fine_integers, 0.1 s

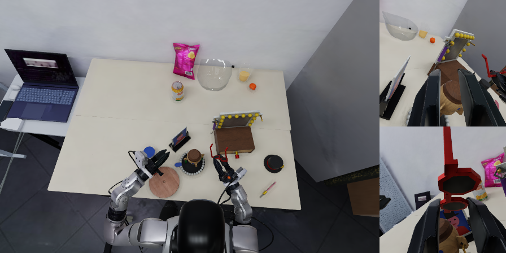R 273 -65 206, 79 55 28, 62 -67 -41, 26. L 273 141 234, 76 -65 -1, -56 -67 48, 17. Camera 56 42 1001, 40 2 -92, 7 -100 1
27295,-6548,20583,-15143,-1320,-17464,2636,27349,14138,23387,17888,-1822,14718,1714

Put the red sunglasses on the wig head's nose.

25281,-7095,19912,-15161,-173,-16129,0,27330,17638,22159,19149,-2606,15026,1882
